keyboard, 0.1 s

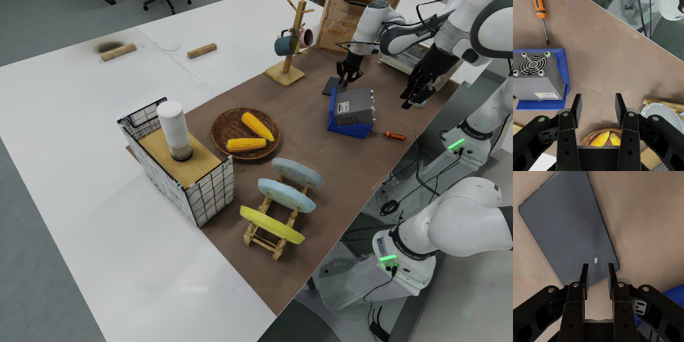R 481 683 991, 1 100 2, 69 1 -72, 25. L 489 436 567, -3 100 2, -26 1 -97, 45. Camera 743, 6 83 55, 100 -8 0

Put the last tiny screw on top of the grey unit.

R> x1 L> x1
